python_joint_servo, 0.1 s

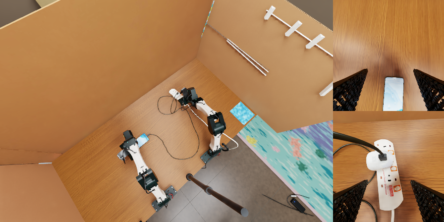R joints -17 119 82 -17 -10 -12, 504 -388 68, 61 -1 -79, -5 -100 -2, 95. L joints -9 128 111 -77 -30 -105, 427 263 114, 4 51 -86, 100 6 8, 96. Camera 200 76 1299, 23 -21 -95, -65 -76 1
right.servo_j([-0.294, 2.082, 1.428, -0.291, -0.173, -0.212])
right.gripper.move(0.095)
left.servo_j([-0.163, 2.236, 1.934, -1.341, -0.521, -1.837])
left.gripper.move(0.096)

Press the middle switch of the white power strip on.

right.servo_j([-0.293, 2.068, 1.432, -0.283, -0.171, -0.214])
right.gripper.move(0.096)
